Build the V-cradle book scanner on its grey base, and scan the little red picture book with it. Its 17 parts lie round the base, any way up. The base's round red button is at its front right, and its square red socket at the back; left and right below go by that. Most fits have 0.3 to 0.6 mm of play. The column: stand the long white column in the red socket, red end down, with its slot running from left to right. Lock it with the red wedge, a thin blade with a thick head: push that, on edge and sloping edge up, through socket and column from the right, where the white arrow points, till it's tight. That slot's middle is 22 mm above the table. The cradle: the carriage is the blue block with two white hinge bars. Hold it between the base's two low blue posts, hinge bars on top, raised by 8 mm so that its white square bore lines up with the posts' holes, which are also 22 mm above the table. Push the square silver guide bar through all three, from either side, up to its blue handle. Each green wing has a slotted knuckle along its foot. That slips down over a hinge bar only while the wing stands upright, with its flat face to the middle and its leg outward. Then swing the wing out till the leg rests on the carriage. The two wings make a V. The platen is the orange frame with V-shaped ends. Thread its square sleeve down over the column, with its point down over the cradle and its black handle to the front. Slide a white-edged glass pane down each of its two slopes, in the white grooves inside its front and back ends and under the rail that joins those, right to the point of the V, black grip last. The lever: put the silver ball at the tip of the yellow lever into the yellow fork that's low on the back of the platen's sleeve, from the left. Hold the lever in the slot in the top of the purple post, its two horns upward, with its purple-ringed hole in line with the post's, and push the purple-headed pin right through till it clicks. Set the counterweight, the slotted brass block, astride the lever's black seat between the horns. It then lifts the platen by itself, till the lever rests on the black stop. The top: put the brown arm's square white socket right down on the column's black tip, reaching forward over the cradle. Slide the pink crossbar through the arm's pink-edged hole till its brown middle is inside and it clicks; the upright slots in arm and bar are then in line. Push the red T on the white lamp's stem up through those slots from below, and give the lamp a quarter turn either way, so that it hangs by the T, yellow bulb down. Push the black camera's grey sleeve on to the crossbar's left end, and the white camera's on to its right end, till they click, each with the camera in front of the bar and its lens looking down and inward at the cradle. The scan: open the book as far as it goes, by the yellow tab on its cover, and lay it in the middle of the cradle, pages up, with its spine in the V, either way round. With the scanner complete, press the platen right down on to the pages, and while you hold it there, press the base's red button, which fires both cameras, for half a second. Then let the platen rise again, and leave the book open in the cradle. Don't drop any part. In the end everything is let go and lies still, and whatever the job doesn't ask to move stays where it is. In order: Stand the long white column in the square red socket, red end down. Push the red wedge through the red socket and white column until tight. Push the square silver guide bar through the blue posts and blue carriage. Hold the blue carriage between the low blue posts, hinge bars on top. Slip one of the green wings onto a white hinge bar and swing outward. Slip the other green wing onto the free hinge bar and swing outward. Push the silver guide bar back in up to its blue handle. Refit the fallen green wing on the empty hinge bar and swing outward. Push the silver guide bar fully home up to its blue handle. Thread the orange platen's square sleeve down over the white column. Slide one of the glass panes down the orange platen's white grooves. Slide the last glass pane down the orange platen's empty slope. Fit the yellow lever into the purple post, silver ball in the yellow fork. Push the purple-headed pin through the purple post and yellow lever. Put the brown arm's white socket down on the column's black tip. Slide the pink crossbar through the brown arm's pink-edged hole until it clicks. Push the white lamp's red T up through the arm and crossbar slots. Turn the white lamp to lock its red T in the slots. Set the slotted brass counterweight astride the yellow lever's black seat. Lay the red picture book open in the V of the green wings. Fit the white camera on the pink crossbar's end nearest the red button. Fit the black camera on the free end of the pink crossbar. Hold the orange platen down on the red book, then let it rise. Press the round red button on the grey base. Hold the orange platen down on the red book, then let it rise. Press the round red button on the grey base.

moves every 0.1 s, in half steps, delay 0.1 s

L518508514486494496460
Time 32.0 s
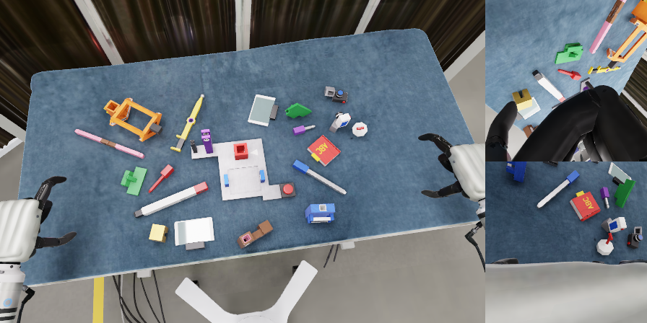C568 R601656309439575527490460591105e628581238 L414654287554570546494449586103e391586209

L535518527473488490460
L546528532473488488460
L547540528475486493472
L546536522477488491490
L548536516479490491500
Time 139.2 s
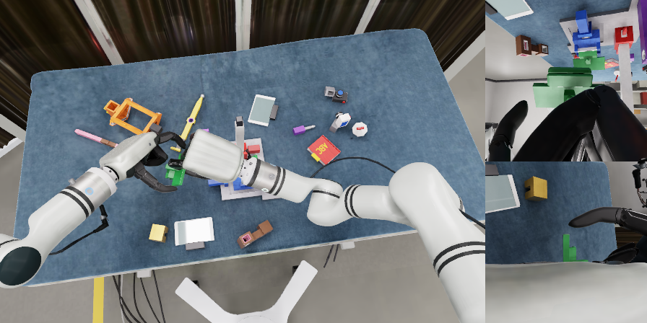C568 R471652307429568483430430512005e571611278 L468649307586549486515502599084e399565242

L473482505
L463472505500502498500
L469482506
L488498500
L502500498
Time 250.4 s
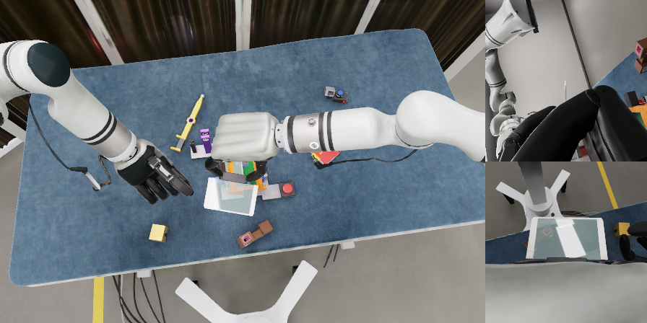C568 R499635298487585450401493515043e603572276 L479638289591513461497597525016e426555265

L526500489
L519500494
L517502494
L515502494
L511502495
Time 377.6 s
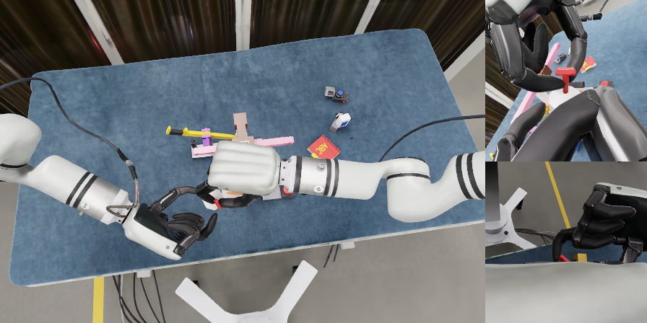C568 R491632284456572446411459519005e595568281 L487636285569536563542551425045e421562264

L509504509e517506510
L509506507
L505502505
hold
hold
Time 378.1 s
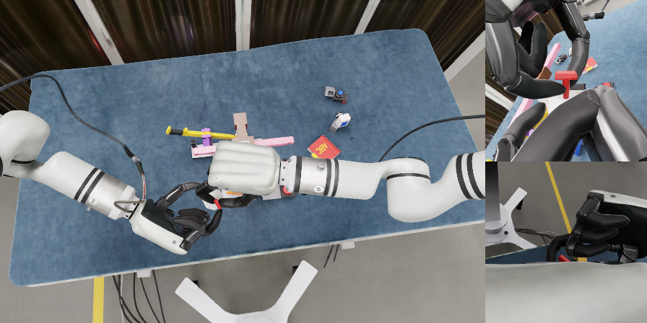C568 R491632284456572446411459519005e595568281 L489637287569536563542551425045e423563265

hold
L500500500500500500460
L500500500500500500460
L500500500500500500471
L500500500500500500471
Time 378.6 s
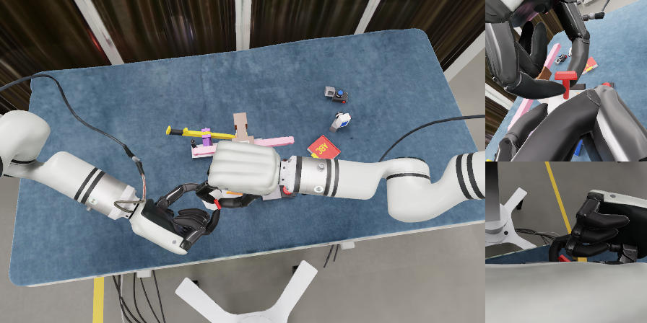C568 R491632284456572446411459519005e595568281 L489637287569536563542551425035e423563265

L500500500500500500471
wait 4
R500500500500500500519
R500500500500500500519
R500500500500500500508
hold
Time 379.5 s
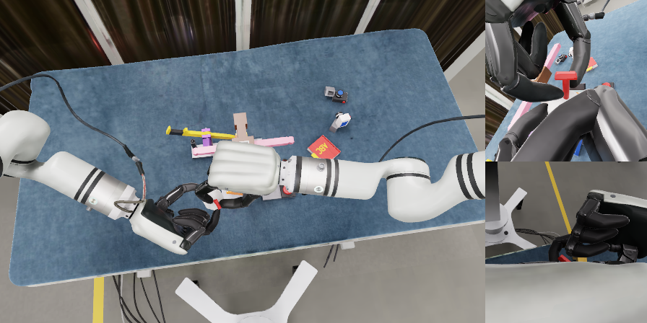C568 R491632284456572446411459519012e595568281 L489637287569536563542551425035e423563265

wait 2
R504494515
R509490525
R507492523
R506494519
R506494517
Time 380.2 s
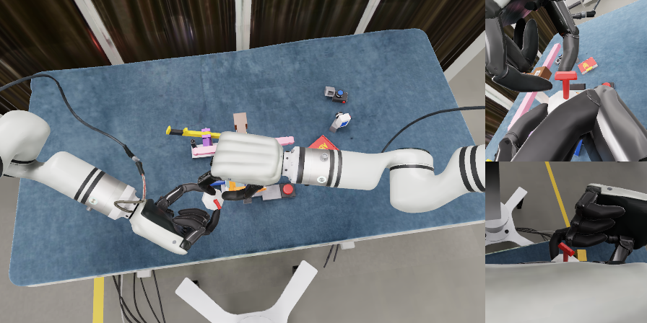C568 R492630288456572446411459519012e595566280 L489637287569536563542551425035e423563265

R506494519
R504494515
R504494515
R504494515
R504494515
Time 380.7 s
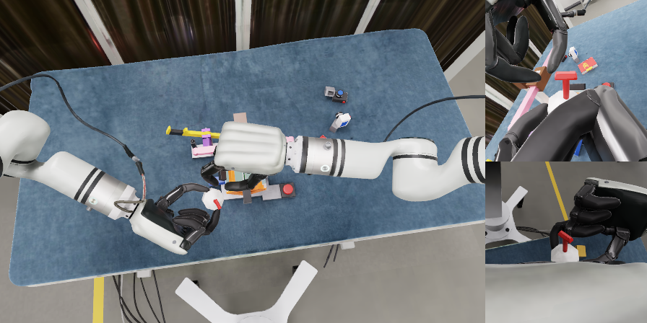C568 R493629292456572446411459519012e594565280 L489637287569536563542551425035e423563265

R503496508
R501498504
hold
hold
hold
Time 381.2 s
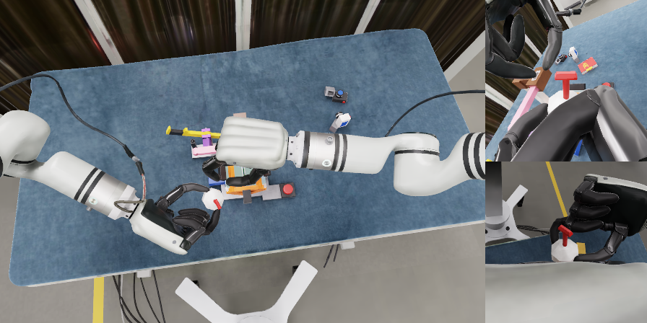C568 R494628293456572446411459519012e594564280 L489637287569536563542551425035e423563265

hold
R507500521507500495484
R516500544512500487484
R520508563517500480500 L501496504499488494490
R519516569519500478500 L501494508496476487490
R514512550514500484500 L497496508495480489490
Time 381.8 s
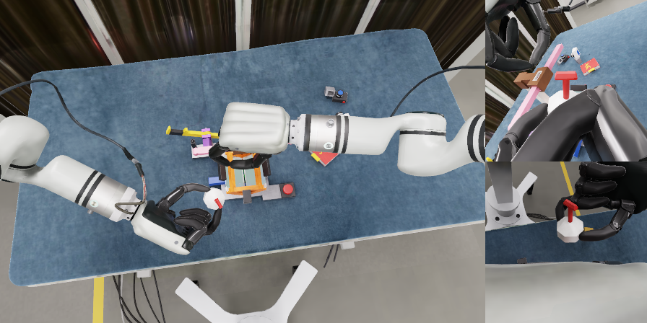C568 R497629302463580452407467516000e591559280 L489637287567535566547549427035e422563264

R510512550514500486500 L498494512495480489490
R508514562516498482500 L502492514496474487490
R507512555514498484500 L498494512495478489490
R503510555516500484500 L498496512495478489490
R504512563516502482500 L502496514496474487490
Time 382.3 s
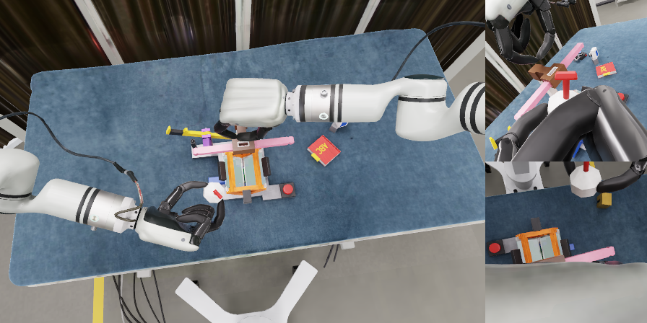C568 R500632317476590464403479512000e585556282 L489635290556531577565540436035e416565261

R503510555512502485500 L503500510495478489490
R501522542512504483500 L504504513493474489490
R501536540515506480500 L506506515492468487490
R499524522508504487500 L510516515490466485490
R499508506 L514524518490464485490
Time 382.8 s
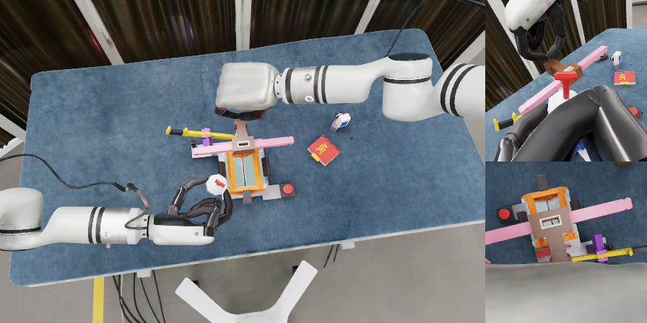C568 R501637329490596476401493513000e579555283 L491636294539530587583529453035e410571256

L520534517490464485490
L522542519490466485490
R498502498 L525552521490466485490
R498502498 L531556526490466485490
L520538517491478491490
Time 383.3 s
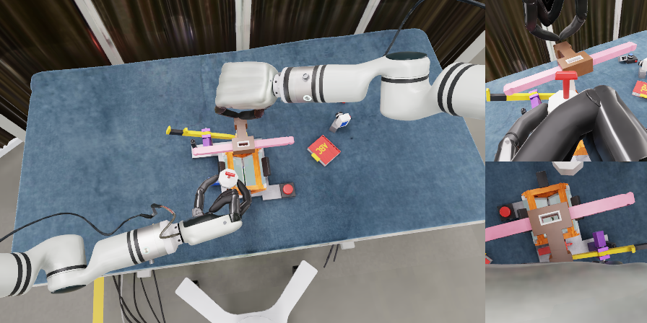C568 R501637330490597476401494514000e578555283 L495644299517532593596516477035e407588251

L518534516493482491490
L519536523497480492490
L522540517495482491490
L516528514495486493490
L512520514497486496490
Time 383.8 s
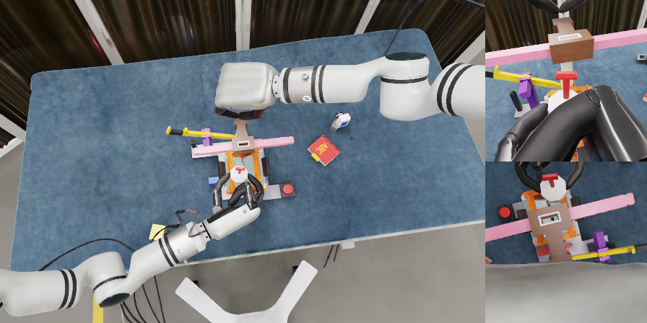C568 R500638330490597476401494514000e578555283 L501655304501536593600507496035e413606246

L510516513497488494490
L509516511497490494490
L507512511499490496490
L505510509498492498490
L505510507498492498490
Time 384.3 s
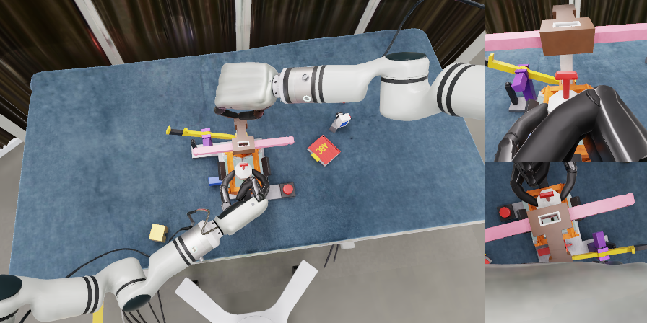C568 R500638330490597476401494514000e578555283 L503659308494538592600502506035e418613244

L505512509498492498490
L507510507499494496490
L503506504
hold
hold
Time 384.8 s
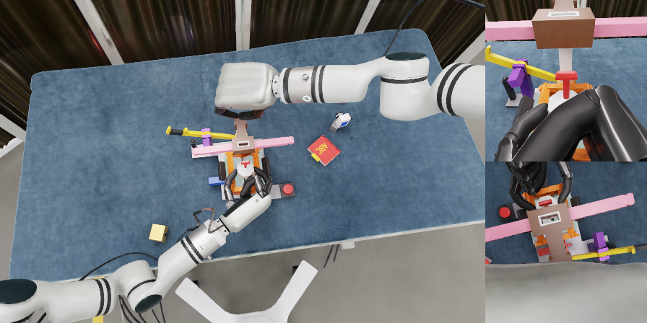C568 R500638330490597476401494514000e578555283 L504661309490539592599501511035e421617242

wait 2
R500504500
R500506500
R500508500
R500508500
R500508500
R500508502
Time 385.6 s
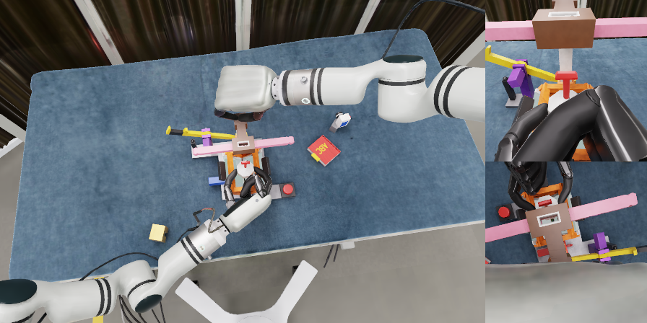C568 R500639329491597476401494513000e578556284 L504661309490539592599500511035e421617242

R502508502
R502510500
R502506500
R500500500
hold
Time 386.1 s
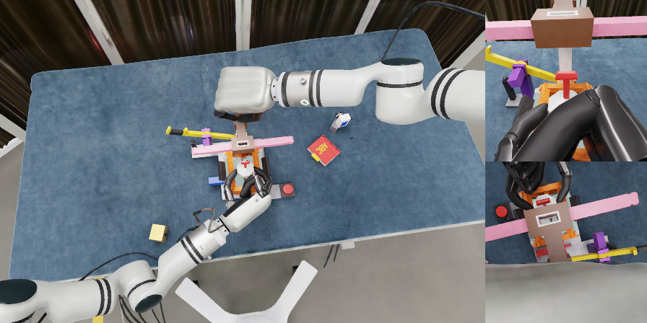C568 R500640330490597476401493514000e578557284 L504661309490539592599500511035e421617242

hold
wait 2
L496500512
L495500524
L497496520
L498496518
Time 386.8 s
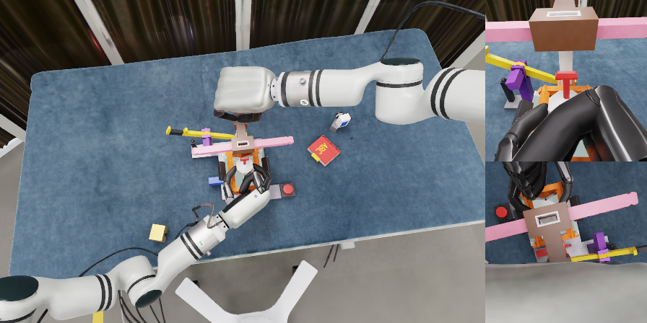C568 R500640330490597476401493514000e578557284 L504661312490539591599500511035e422616244

L498500518
L495498520500500500490
L496498514
L497492510
L499488504
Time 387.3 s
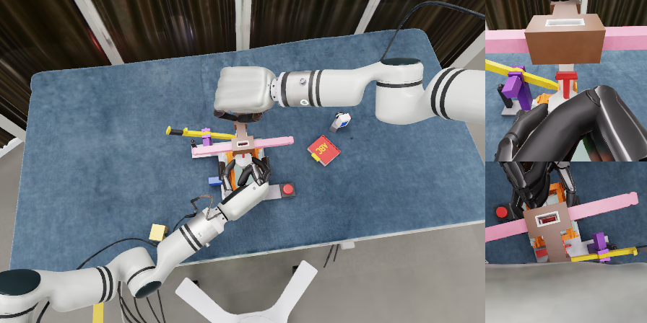C568 R500640330490597476401493514000e578557284 L503661315490539591599500511035e422615246

L500486502
L500490502
L498494502
hold
hold
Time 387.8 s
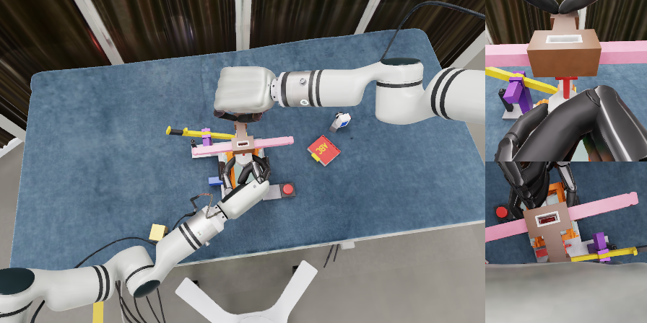C568 R500640330490597476401493514000e578557284 L503658315490539591599500511035e421614246

hold
L498498502
L500496502
L500492502
L500490500
L500490500
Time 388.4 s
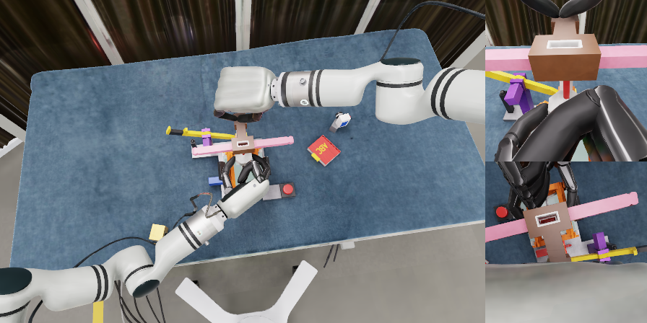C568 R500640330490597476401493514000e578557284 L503657316490539591599500511035e421613246

L500492500
L498490502
L500488502
L500488500
L500490500
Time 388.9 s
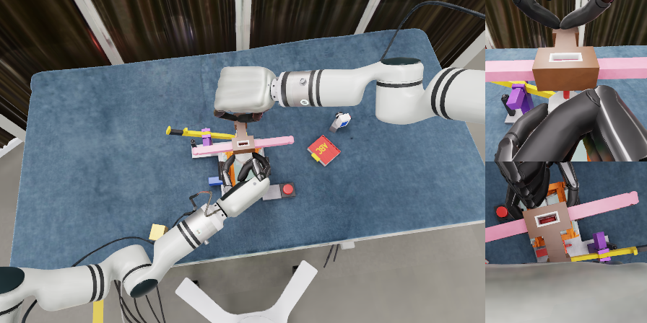C568 R500640330490597476401493514000e578557284 L503655316490539591599500511035e419612246

L500488500
L500486500
L500488500
L498488500
L500486500
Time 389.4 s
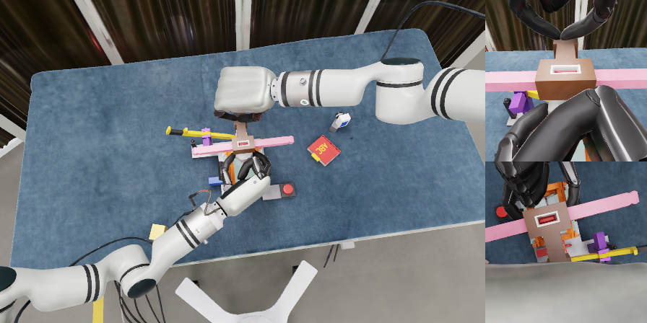C568 R500640330490597476401493514000e578557284 L503652316490539591599500511035e418611246

L500488502
L500492500
L500492500
L500494500
hold
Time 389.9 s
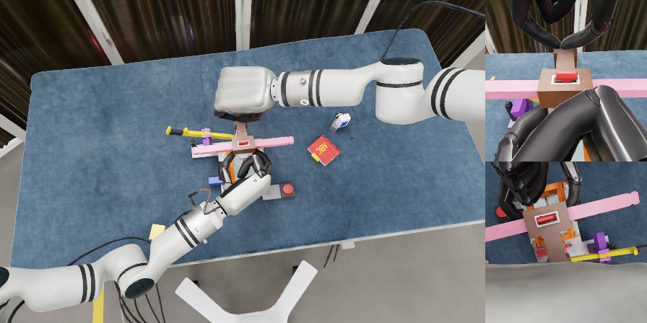C568 R500640330490597476401493514000e578557284 L503650316490539591599500511035e416609247

hold
hold
L502498500500508500490
L502498498500518500490
L500498498504522502490
L500498498504522502490
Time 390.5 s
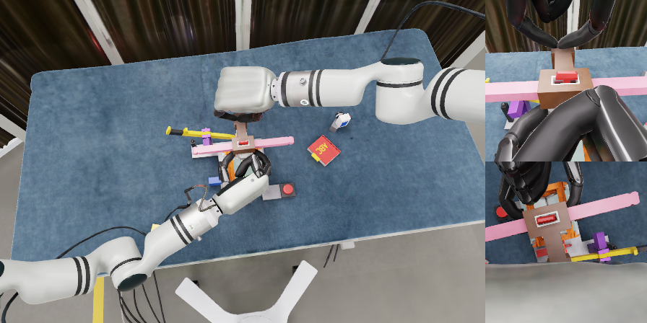C568 R500640330490597476401493514000e578557284 L503650316498541591600499503035e416606250

L502498498504522502490
L502498498504522502490
L502498498502524502490
L500498498502524502490
L502498496502522502490
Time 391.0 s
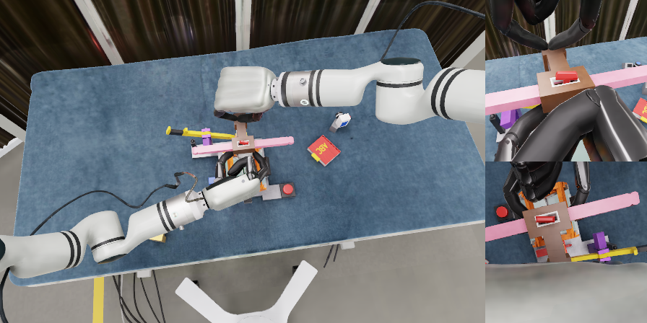C568 R500640330490597476401493514000e578557284 L503650316515540590599500483035e418599256

L505500495502522500490
L504500497502524500490
L504500497502524500490
L502498498502522500490
L500498500502520500490
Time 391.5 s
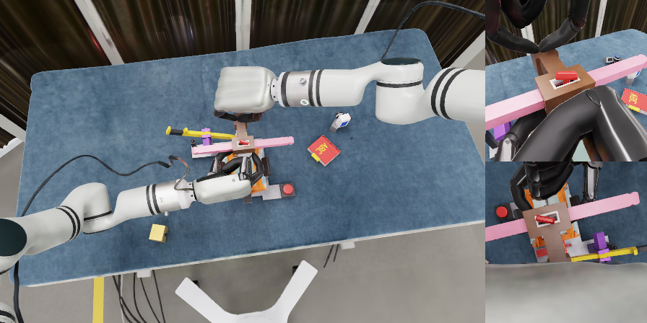C568 R500640330490597476401493514000e578557284 L503650316532540586593500464035e424598260

L500498500502512500490
hold
hold
hold
L502500498500500500523
L502500498500500500523
